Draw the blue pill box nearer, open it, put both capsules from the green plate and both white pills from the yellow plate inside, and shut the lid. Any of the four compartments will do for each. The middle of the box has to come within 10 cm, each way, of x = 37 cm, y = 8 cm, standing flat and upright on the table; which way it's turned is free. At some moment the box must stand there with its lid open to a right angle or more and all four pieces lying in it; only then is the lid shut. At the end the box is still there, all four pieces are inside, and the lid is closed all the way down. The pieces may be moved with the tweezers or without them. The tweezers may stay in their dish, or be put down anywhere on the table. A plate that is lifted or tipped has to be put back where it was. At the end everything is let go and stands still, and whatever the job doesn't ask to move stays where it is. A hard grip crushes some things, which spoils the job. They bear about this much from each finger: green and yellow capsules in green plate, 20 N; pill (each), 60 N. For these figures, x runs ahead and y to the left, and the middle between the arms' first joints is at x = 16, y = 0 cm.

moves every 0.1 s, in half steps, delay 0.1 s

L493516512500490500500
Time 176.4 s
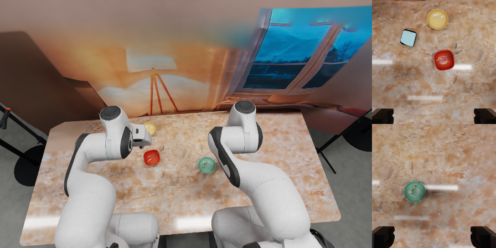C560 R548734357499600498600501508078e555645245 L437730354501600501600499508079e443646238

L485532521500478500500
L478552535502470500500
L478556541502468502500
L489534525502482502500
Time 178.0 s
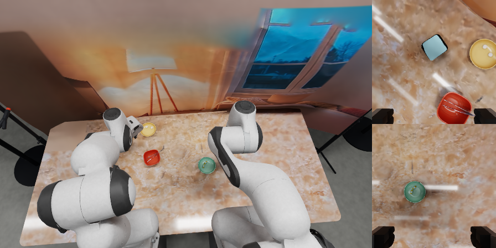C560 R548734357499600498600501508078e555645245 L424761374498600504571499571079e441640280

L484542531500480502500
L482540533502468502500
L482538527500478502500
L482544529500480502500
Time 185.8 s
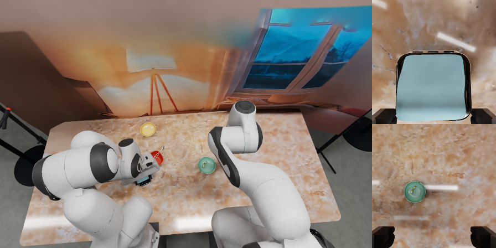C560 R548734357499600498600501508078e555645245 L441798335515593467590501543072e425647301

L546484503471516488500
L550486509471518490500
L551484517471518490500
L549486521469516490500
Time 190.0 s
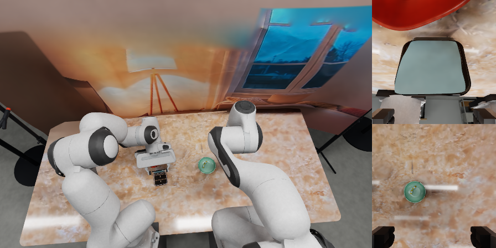C560 R548734357499600498600501508078e555645245 L461786342513563424598501518069e422657317

L503522484540500506470
L501524490538498506492
L498522506538498506509
L497520518538500506500
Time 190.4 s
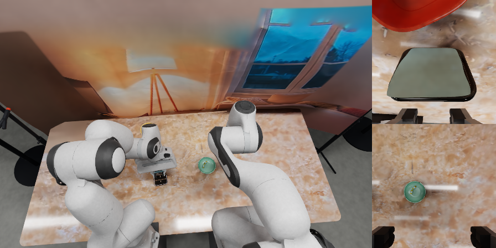C560 R548734357499600498600501508078e555645245 L462790339510581442598501518031e429649308

L492512532538500506500
L492506540538500508500
L489500543538500508500
L492498536534500506500
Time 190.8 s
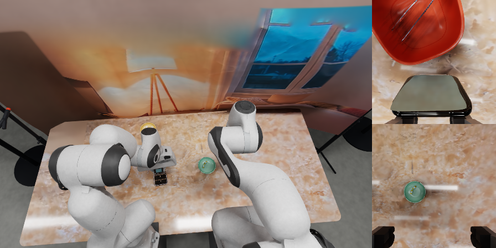C560 R548734357499600498600501508078e555645245 L460792348505595470598500518031e435646303

L495500522522500503500
L495486514524500505500
L497472512530500506500
L500468498526500506500
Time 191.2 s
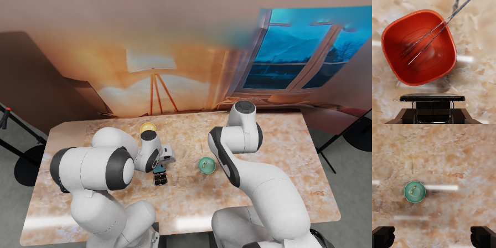C560 R548734357499600498600501508078e555645245 L459790354502599490598500518031e438645299

L501476486516498503500
L502488496506500500500
L498496498
hold
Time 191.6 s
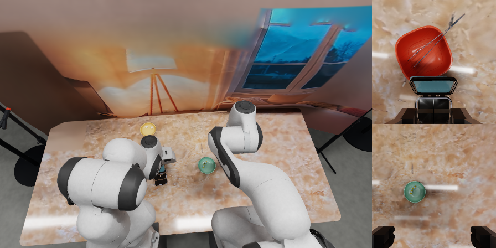C560 R548734357499600498600501508078e555645245 L459785352499600501598500518031e447642289

hold
hold
hold
hold
hold
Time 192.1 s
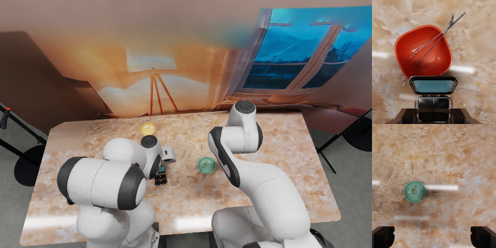C560 R548734357499600498600501508078e555645245 L459785352500600500598500518031e447642290

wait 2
L485502509502490494495
L469504518503480490495
L452506525505474486495
L450506529505470484500
L450506531507470482500
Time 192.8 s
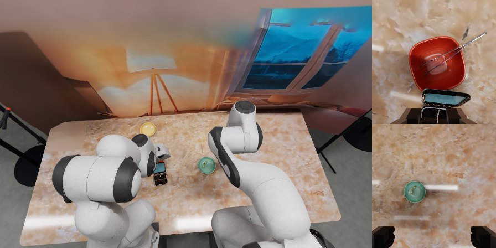C560 R548734357499600498600501508078e555645245 L452786356507600503594493534020e442643293

L452506529507470484500
L461514524507476486500
L473522518507482490500
L489536511504490494500
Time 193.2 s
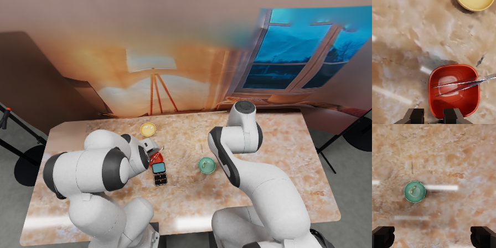C560 R548734357499600498600501508078e555645245 L442789362516598510583481552019e433645299

L498542506
L504530502
L502522504
L502518502
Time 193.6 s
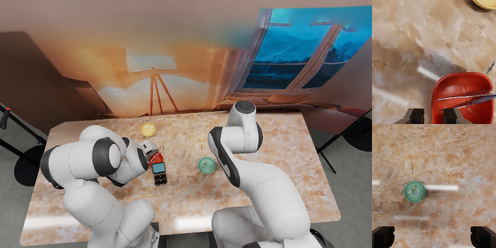C560 R548734357499600498600501508078e555645245 L441796363518598511582479554019e426650308

L504522502
L504512502
L502508502
L502510502
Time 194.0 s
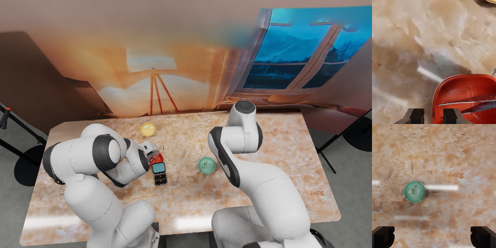C560 R548734357499600498600501508078e555645245 L442799363518598511582479554019e424653312

L504514502
L504512504
L502508502
L502508502
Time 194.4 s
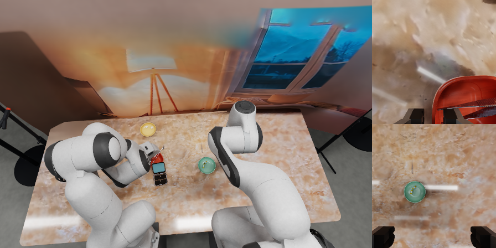C560 R548734357499600498600501508078e555645245 L442802364518598511582479554019e423655315

L502506500
hold
L500498502500500502495
L500498502500500502495
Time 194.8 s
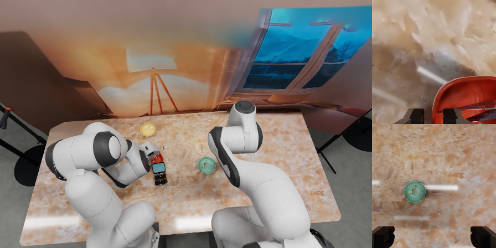C560 R548734357499600498600501508078e555645245 L442803364518598511582479554018e423655316

L502498500500500500495
L502498498500498500495
L498498498500498500495
L500500500500500500496
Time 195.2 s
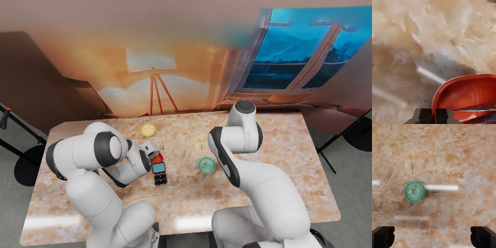C560 R548734357499600498600501508078e555645245 L442803364517598511582480554004e424655316

hold
hold
L502500500500500500508
hold
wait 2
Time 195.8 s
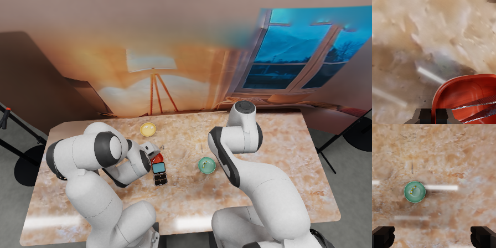C560 R548734357499600498600501508078e555645245 L442802364517598511582480554004e424655316

hold
L496500504500508500500
L489500509500516500500
L483500513500522500500
L483500515500522500500
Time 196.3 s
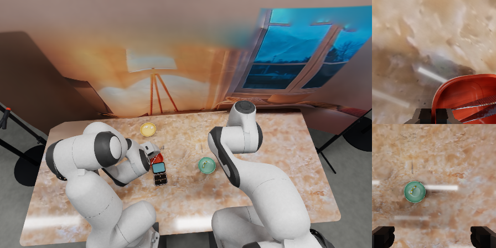C560 R548734357499600498600501508078e555645245 L442802364518598510585480549004e424655316

L487500509500516500500
L489500509500514500500
L487500509500516500500
L485500509498516500500
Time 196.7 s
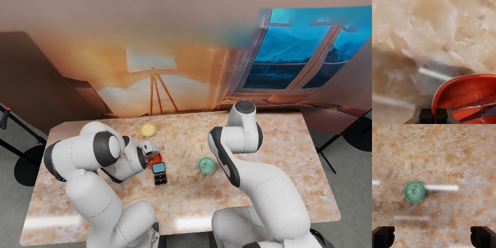C560 R548734357499600498600501508078e555645245 L440802367519598508591479537004e423655315

L486500507498514500500
L490498507500512500500
L494498504
L494500502
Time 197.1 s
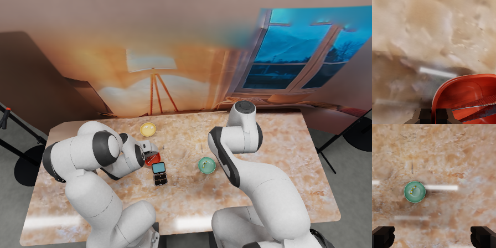C560 R548734357499600498600501508078e555645245 L438802369520598506594479527004e422655315

hold
hold
L498500500500500500514
L498500500500500500514
L498500500500500500509
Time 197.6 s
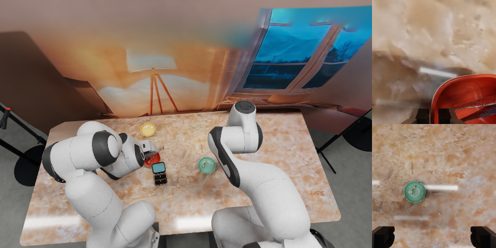C560 R548734357499600498600501508078e555645245 L438802369520598506594479527009e422655315

hold
hold
hold
L498488500
L496476500
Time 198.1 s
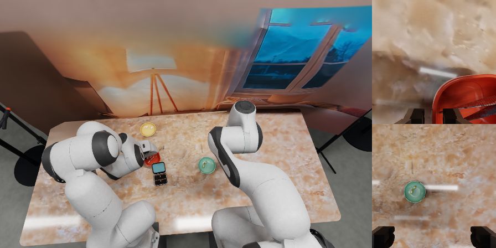C560 R548734357499600498600501508078e555645245 L437802369520598506594479527018e422655314

L494452498
L494440496
L500438506498506504500
L505446518498510506500
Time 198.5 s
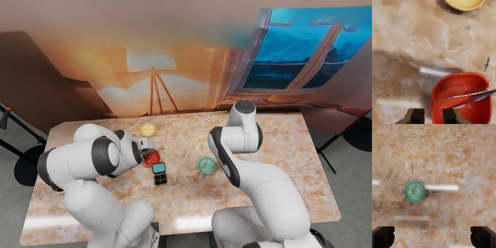C560 R548734357499600498600501508078e555645245 L436794369520598506594480527018e424650307

L516466543497516512500
L515482555497522518500
L518500565497526522500
L518506567497526520500
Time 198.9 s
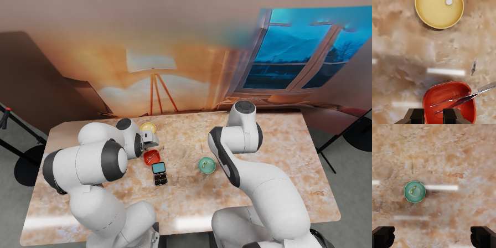C560 R548734357499600498600501508078e555645245 L439786378510600502599490512018e431647304

L511508545497516514500
L511506547499516514500
L515504557501524518500
L517504551501516514500
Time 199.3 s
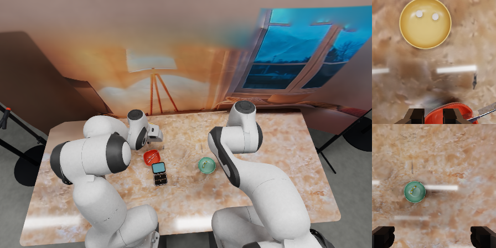C560 R548734357499600498600501508078e555645245 L441787389498600500600502496018e432651311

L517506549501516514500
L513504553503524518500
L515504549503518516500
L519508551503518514500
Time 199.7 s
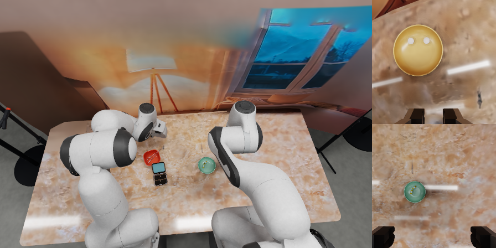C560 R548734357499600498600501508078e555645245 L445787400487599503597514481018e435655318

L511508553505522516500
L511506547503516512500
L514520533501510510500
L504526526504510508500
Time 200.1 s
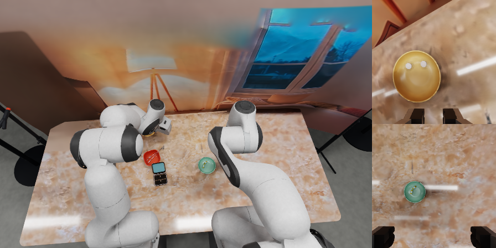C560 R548734357499600498600501508078e555645245 L448789409478597507592523469018e438660324

L506526528504510506500
L509524517
L502520508
L500520504
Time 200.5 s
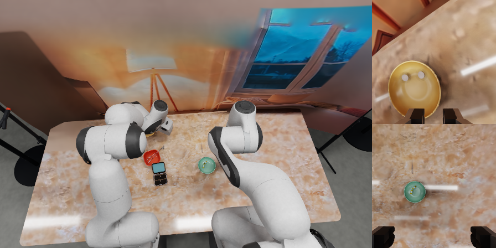C560 R548734357499600498600501508078e555645245 L448794413475596510589527464018e440664329

L504518506
L504514506502502502500
L504508504
L504512502
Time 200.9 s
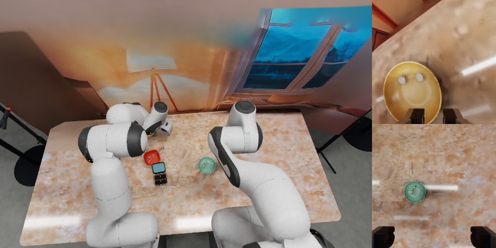C560 R548734357499600498600501508078e555645245 L448797413474596510589528464018e440666330

L502512502
L502514504
L504508502
L504502502
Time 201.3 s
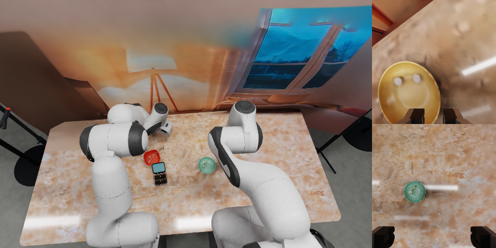C560 R548734357499600498600501508078e555645245 L448800413474596510589528464018e440667332

hold
hold
L504498502
L504498502
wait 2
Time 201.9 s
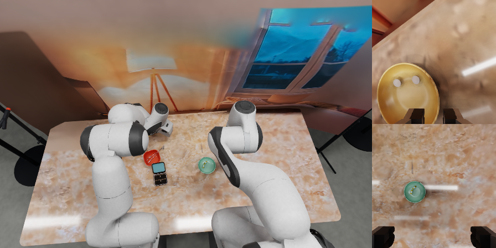C560 R548734357499600498600501508078e555645245 L448800414474596510589528464018e440667332

hold
L500512502
L498522504
L500522504
L498516504
L498510504
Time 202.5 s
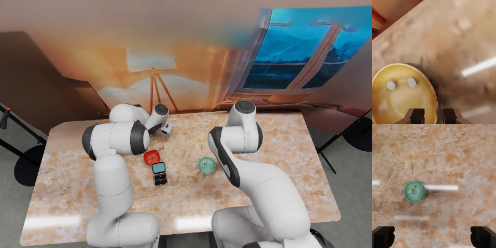C560 R548734357499600498600501508078e555645245 L448803414474596510589528464018e441670334

L496516504
L498518504
L500510504
L500508504
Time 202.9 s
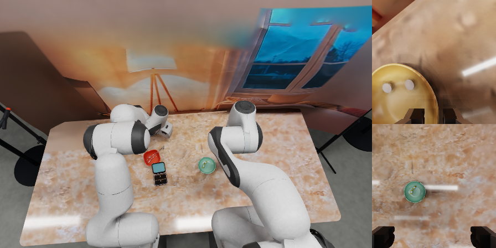C560 R548734357499600498600501508078e555645245 L447806414474596510589528464018e441671335

L498510502
L496512502
L500506502
L500500502500500500483
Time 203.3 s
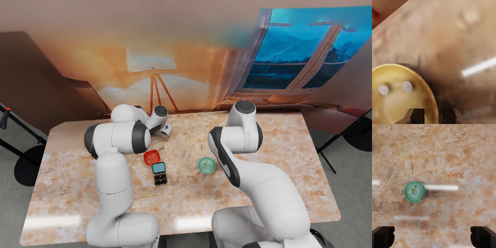C560 R548734357499600498600501508078e555645245 L447807414474596510589528464018e441672336

L502500500500500500483
L500502500500500500491
L500504498500500500492
L500504498500500500492
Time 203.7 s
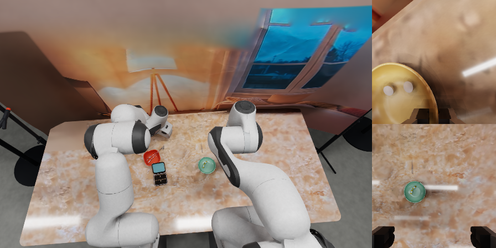C560 R548734357499600498600501508078e555645245 L447807415474596511589528464008e441672336

hold
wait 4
L500490500502500504492
L500478500504500508492
L500458498505500514493
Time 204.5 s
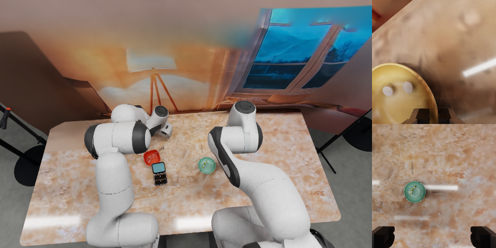C560 R548734357499600498600501508078e555645245 L447806415473596511589530464008e442671335

L502444496507500516493
L507434484507498514495
L509430475505498510500
L514428463502496506500
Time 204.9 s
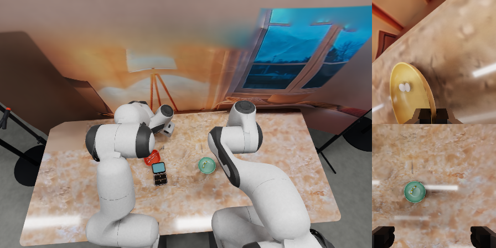C560 R548734357499600498600501508078e555645245 L448797414464592515586539466005e446666331

L518430459
L527448449500496500496
L529462444500494500496
L519480457
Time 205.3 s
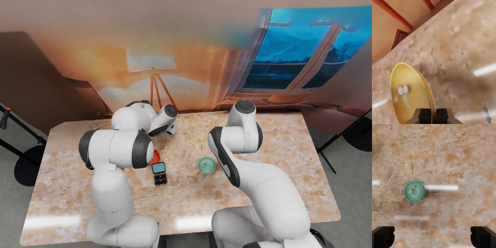C560 R548734357499600498600501508078e555645245 L452784405461591515586541469005e447656319

L521486457498496498496
L525490449498494496496
L529492444498494496496
L531488446500494498496
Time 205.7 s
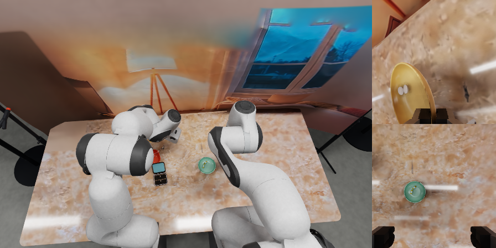C560 R548734357499600498600501508078e555645245 L458782393463592512588539472005e448651312

L529492444500494498496
L527494443500496498496
L529490444500496496496
L529492444498494496496
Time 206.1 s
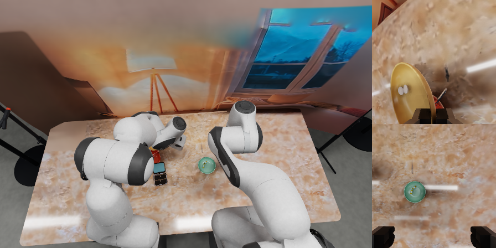C560 R548734357499600498600501508078e555645245 L464782382464593510589538476005e450648306

L529492444498494496496
L529492444500494496496
L529492444500494496496
L527494443
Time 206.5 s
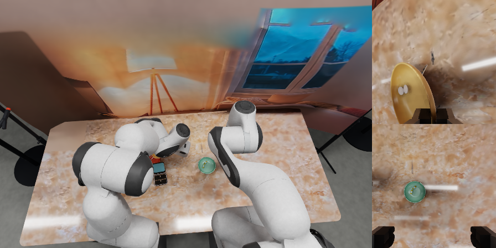C560 R548734357499600498600501508078e555645245 L470781370466594508592534479005e451645300

L529492446500496498496
L529492444500492496496
L529492446500494496496
L529494444500496496496
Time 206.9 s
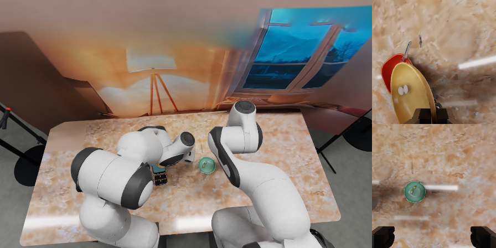C560 R548734357499600498600501508078e555645245 L477781358468595506593532483005e452643293

L529494442500494496496
L527494443500494496496
L527496443500494494496
L523500447498494492496
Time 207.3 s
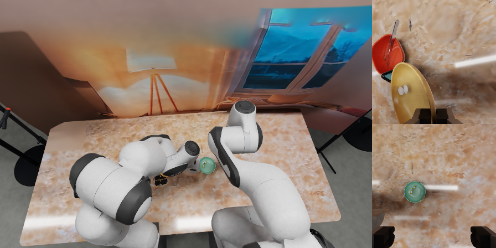C560 R548734357499600498600501508078e555645245 L483780346471596504595530487005e452641286

L516500459498498494496
L499508476499498488496
L489518483499498484496
L485518485499500486496
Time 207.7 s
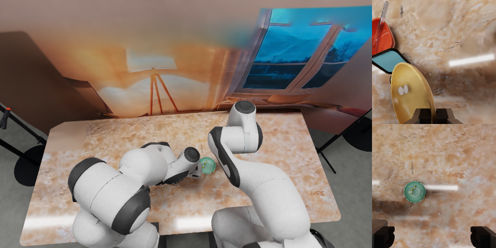C560 R548734357499600498600501508078e555645245 L485782338477597502597523489005e452641283

L488514495501500490496
L492510502501500490496
L486514501499502490496
L488512499498502492496
